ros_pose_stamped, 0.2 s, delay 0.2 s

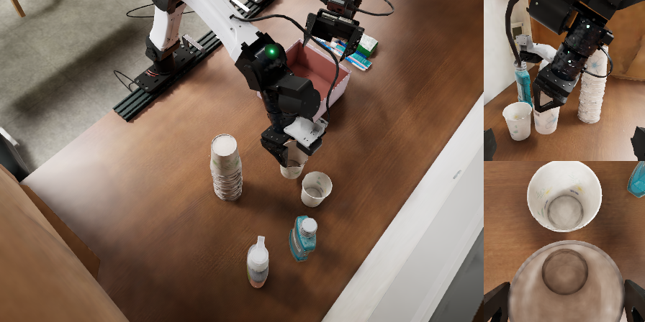R 495 -279 136, 44 -5 -89, -6 -100 3, 71. L 406 -69 248, 24 -97 -2, -97 -24 2, 91. Camera 665 -661 871, -30 35 -89, 76 65 0
right_pose: {position: {x: 0.4948, y: -0.2788, z: 0.1355}, orientation: {x: 0.973, y: -0.025, z: 0.229, w: 0.019}}
right_gripper: {position: 0.0710}
left_pose: {position: {x: 0.4061, y: -0.0691, z: 0.2477}, orientation: {x: 0.567, y: -0.433, z: 0.547, w: 0.438}}
left_gripper: {position: 0.0912}

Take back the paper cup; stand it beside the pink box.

right_pose: {position: {x: 0.4887, y: -0.2829, z: 0.0952}, orientation: {x: 0.979, y: -0.029, z: 0.202, w: 0.024}}
right_gripper: {position: 0.0652}
left_gripper: {position: 0.0916}
